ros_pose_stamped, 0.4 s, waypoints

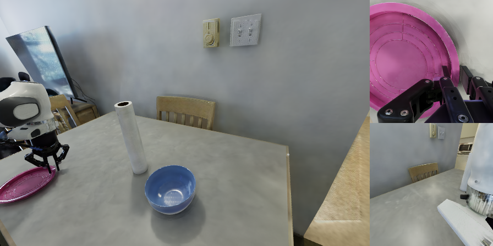R 415 261 23, -16 4 -99, 95 -26 -16, 20. Camera 286 -468 429, 76 47 -45, 49 -87 -8
pose: {position: {x: 0.4154, y: 0.2607, z: 0.0233}, orientation: {x: -0.793, y: -0.604, z: 0.048, w: 0.065}}
gripper: {position: 0.0205}

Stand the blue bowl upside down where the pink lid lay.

pose: {position: {x: 0.4183, y: 0.2302, z: 0.0771}, orientation: {x: -0.777, y: -0.624, z: 0.080, w: 0.012}}
gripper: {position: 0.0199}
